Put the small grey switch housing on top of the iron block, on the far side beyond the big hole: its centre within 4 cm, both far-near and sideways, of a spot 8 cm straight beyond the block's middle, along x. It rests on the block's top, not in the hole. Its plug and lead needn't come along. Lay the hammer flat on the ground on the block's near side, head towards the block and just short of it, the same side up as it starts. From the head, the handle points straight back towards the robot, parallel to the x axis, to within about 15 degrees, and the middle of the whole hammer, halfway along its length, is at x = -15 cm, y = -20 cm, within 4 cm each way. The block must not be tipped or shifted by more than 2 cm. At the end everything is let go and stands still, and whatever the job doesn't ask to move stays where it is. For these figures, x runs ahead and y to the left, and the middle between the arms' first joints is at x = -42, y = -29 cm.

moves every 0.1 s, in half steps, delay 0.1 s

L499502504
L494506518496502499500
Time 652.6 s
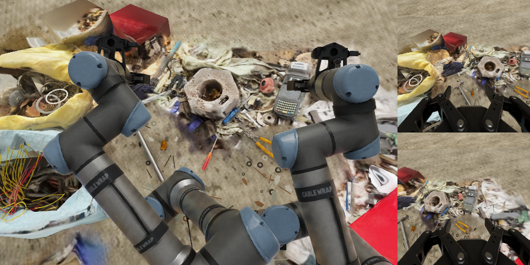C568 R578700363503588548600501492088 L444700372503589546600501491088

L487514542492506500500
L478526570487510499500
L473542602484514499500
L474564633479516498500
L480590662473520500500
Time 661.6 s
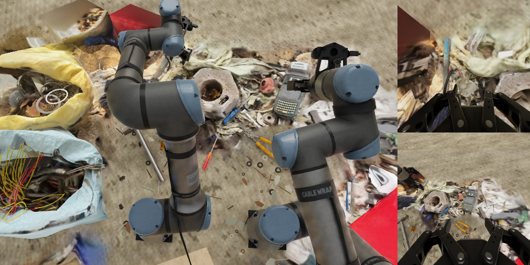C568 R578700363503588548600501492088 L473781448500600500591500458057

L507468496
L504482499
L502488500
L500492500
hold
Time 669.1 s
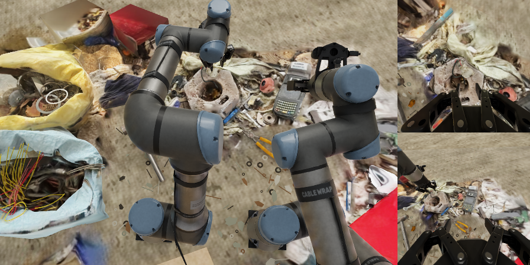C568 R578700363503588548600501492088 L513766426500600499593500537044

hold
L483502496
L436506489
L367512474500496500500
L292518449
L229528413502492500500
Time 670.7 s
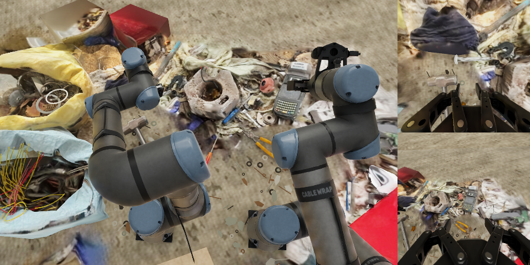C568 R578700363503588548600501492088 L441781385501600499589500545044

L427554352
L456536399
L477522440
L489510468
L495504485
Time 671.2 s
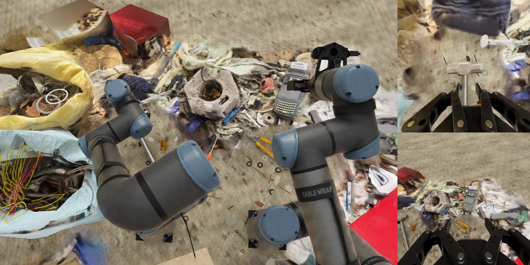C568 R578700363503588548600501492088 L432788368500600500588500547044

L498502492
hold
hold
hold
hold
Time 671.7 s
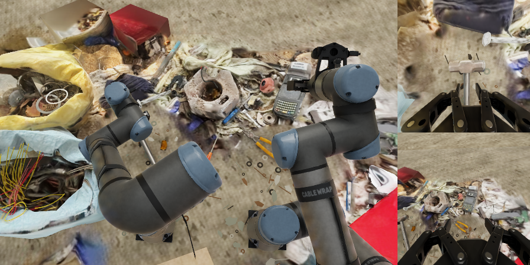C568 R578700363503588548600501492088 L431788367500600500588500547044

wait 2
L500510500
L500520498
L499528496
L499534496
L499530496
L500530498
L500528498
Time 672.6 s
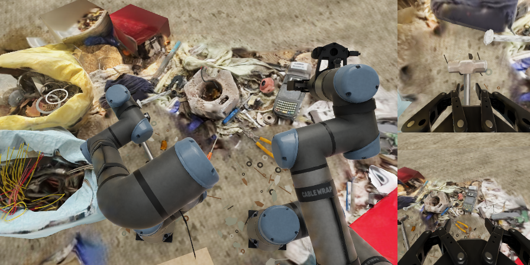C568 R578700363503588548600501492088 L431792366500600500588500547044

L500528498
L500522498
L500522498
L500520500
L500520500
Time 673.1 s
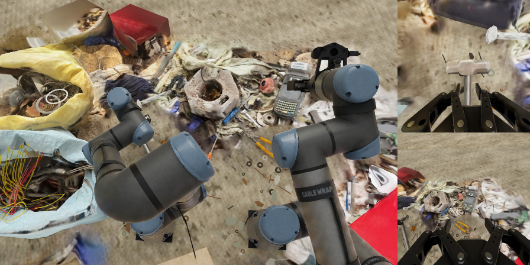C568 R578700363503588548600501492088 L431796366500600500588500547044

L500520500
L500516500
L500516500
L500514500
L500514498
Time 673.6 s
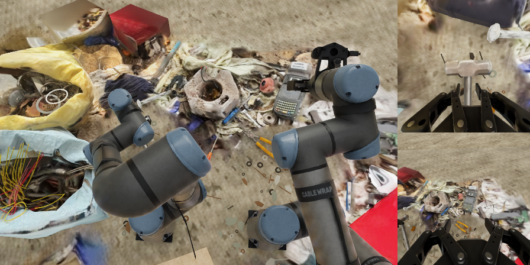C568 R578700363503588548600501492088 L431798366500600500588500547044

L500512498
L500512498
L500512500
L500510500
L500510500
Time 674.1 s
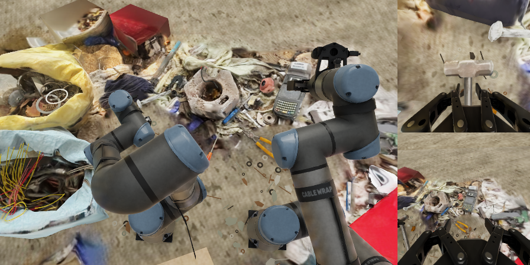C568 R578700363503588548600501492088 L431800366500600500588500547044

L502510500
L502510500
L502510500
L502510500
L500510500
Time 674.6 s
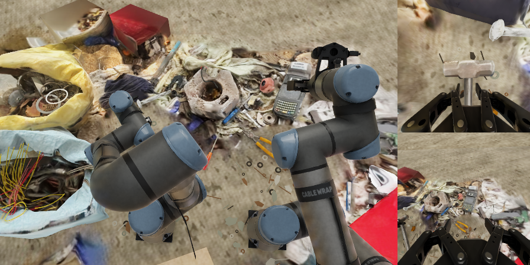C568 R578700363503588548600501492088 L431801366500600500588500547044

L500510498
L500510498
L500508498
L500506500
L500504500
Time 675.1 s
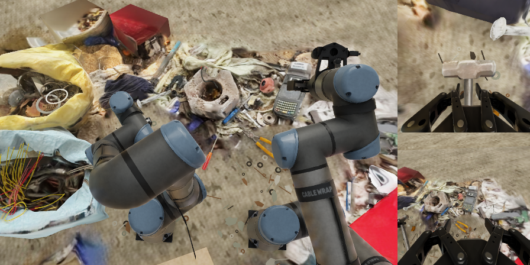C568 R578700363503588548600501492088 L431802366500600500588500547044

hold
hold
hold
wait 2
L500500500500500500460
L500500500500500500460
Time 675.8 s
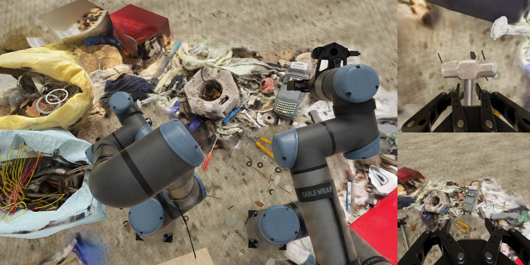C568 R578700363503588548600501492088 L431802366500600500588500547044

L500500500500500500460
hold
L500500500500500500463
L500500500498500500474
L500500500498500500474
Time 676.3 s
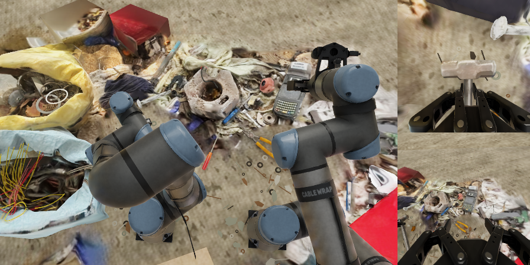C568 R578700363503588548600501492088 L431802366500600500588500547026

L500500500498500500474
hold
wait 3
L500484500
L500470500
L504444499
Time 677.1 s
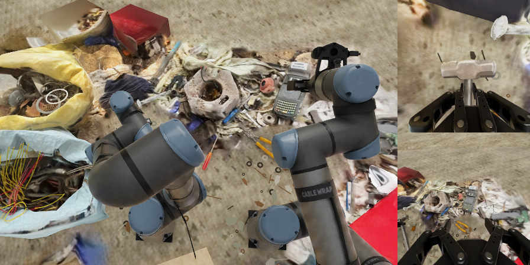C568 R578700363503588548600501492088 L431801366500600499588500547027

L505420503
L513402501
L521390502
L518412500
L515438501
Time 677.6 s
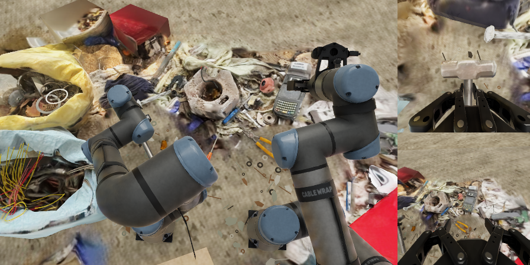C568 R578700363503588548600501492088 L433790366500600499588501547027

L509462502
L505480503
L503488503
L501492504
L498494502
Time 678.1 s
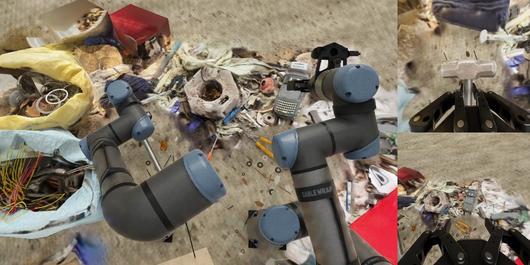C568 R578700363503588548600501492088 L434785365500600499588501547027

L498498502
hold
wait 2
L513506503500504500490
L551514507500516500490
L605530512500534498490
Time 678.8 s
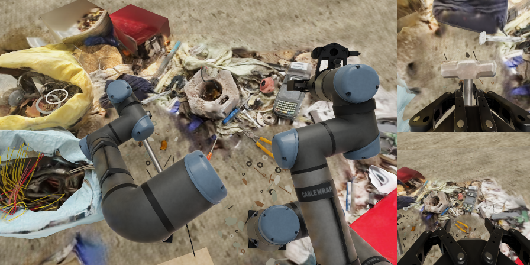C568 R578700363503588548600501492088 L435785366500600500589500546026

L664544509500552498490
L713556499500568498490
L741562480500576500490
L693550476500560500490
L688548461500560500490
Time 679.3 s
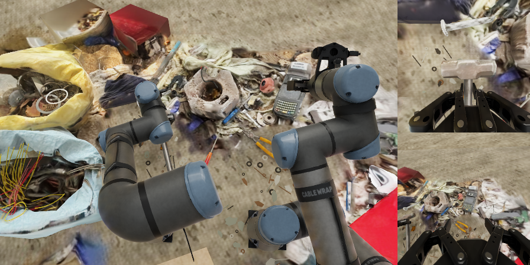C568 R578700363503588548600501492088 L462792367500600500598500518026

L664544452498554500490
L635536454498544500490
L594528463498532500490
L558518475498520500490
L530510485500510500490
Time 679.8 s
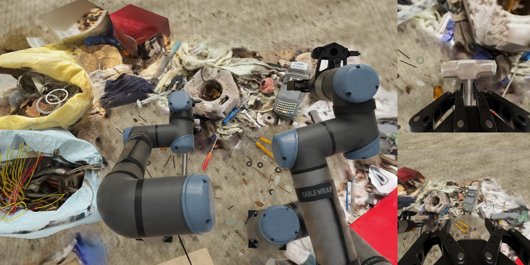C568 R578700363503588548600501492088 L482797362500600500600500495026

L514506491
L507504494
L503504495
L501502496
hold
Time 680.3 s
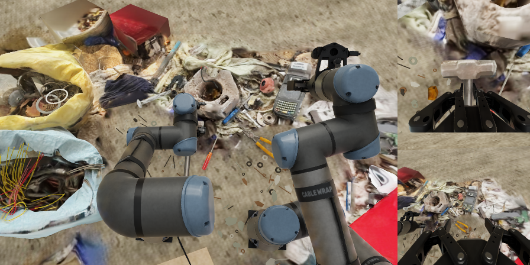C568 R578700363503588548600501492088 L484798361500600500600500493026

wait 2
L500502500
L498504500
L500506500
L498506502
L498508502
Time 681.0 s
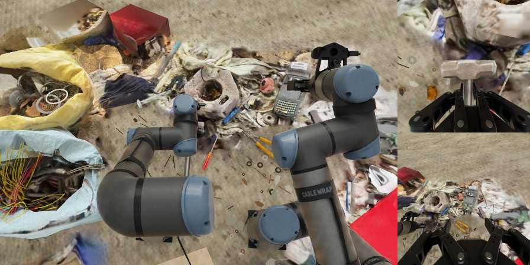C568 R578700363503588548600501492088 L484798360500600500600500493026

L498508502
L500506502
L500506502
L500508500
L500508500
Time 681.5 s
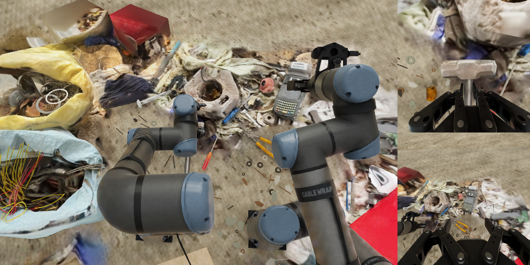C568 R578700363503588548600501492088 L484799360500600500600500493026

L500508500
L500508500
L500508502
L500508502
L500506502
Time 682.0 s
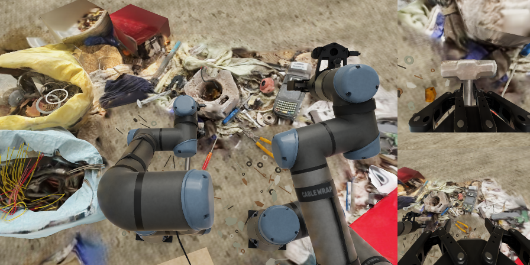C568 R578700363503588548600501492088 L484800360500600500600500493027

L500500500
L500500500
hold
hold
L500500500500500500518
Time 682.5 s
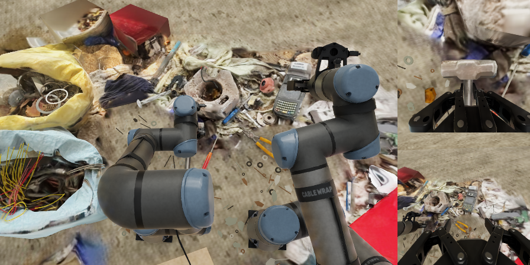C568 R578700363503588548600501492088 L484801361500600500600500493026

L500498500500500500518
L500498500500500500518
L500498500500500500518
L500476500500500500518
L500456500
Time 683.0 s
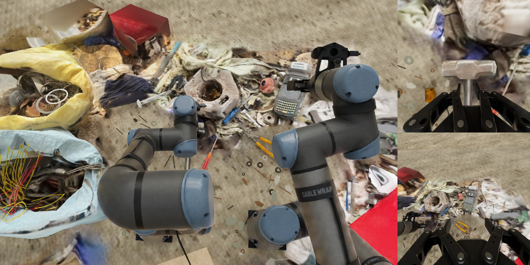C568 R578700363503588548600501492088 L484800361500600500600500493044

L500424500500500500531
L500396500500500500531
L500374500500500500540
L500358500500500500540
L500348498500500500537
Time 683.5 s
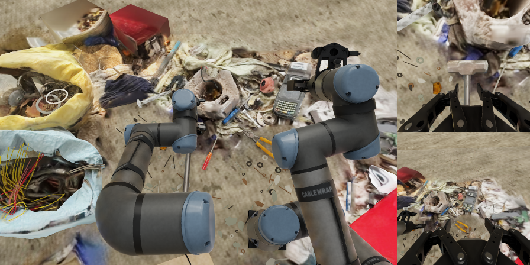C568 R578700363503588548600501492088 L484786361500600500600500493066

L500344498500500500521
L500380498500500500509
L500418498
L500454498
L500478498
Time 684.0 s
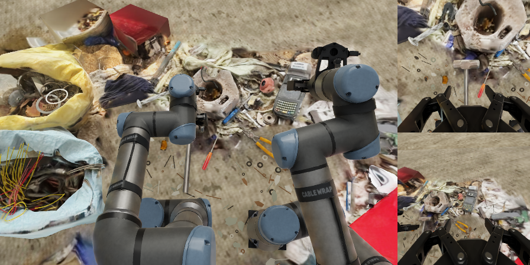C568 R578700363503588548600501492088 L484768361500600500600500493088

L500492498
hold
L500508500
L500510502
L500510502
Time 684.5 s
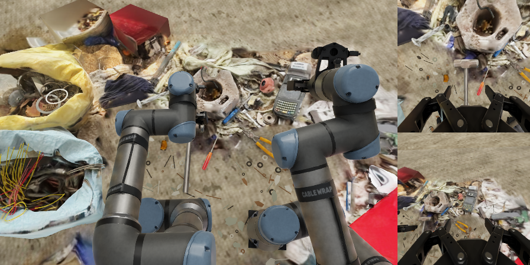C568 R578700363503588548600501492088 L484766361500600500600500493088

L500510500
L500506500
hold
hold
hold
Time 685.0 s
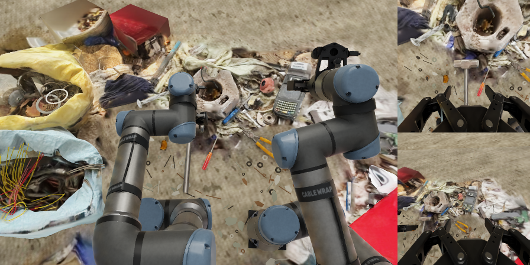C568 R578700363503588548600501492088 L484767361500600500600500493088

hold
hold
hold
hold
hold
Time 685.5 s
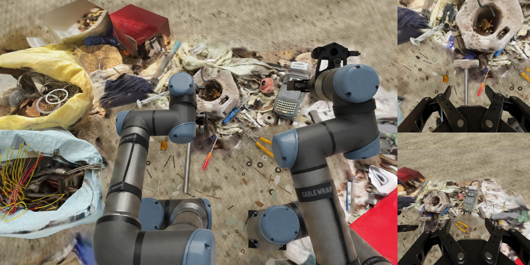C568 R578700363503588548600501492088 L484767361500600500600500493088

hold
hold
hold
hold
hold
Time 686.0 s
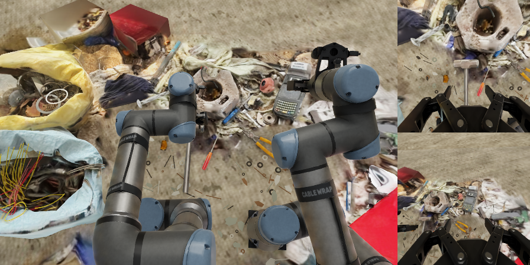C568 R578700363503588548600501492088 L484767361500600500600500493088

hold
hold
hold
hold
hold
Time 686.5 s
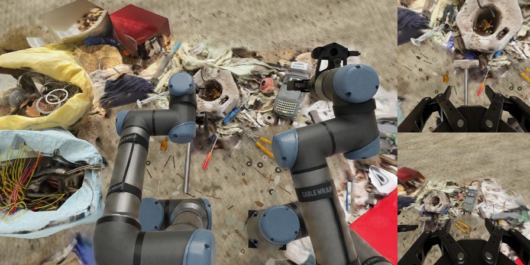C568 R578700363503588548600501492088 L484767361500600500600500493088

done
